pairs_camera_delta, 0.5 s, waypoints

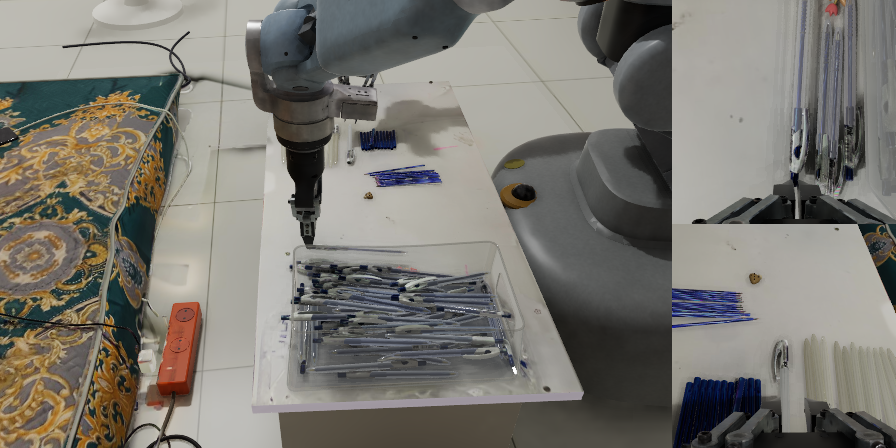R 27 -194 1134, -14 99 -8, -99 -15 -8, 18. L -38 27 893, 1 77 64, -4 64 -77, 4. Camera 609, -1 -78 -63

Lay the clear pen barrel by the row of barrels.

R: position x=+21 y=+55 z=-83 rotation rx=+3.5 ry=+24.0 rz=+22.0 grip=+1 | L: position x=+10 y=-51 z=+53 rotation rx=+9.8 ry=-28.7 rz=-16.4 grip=-4
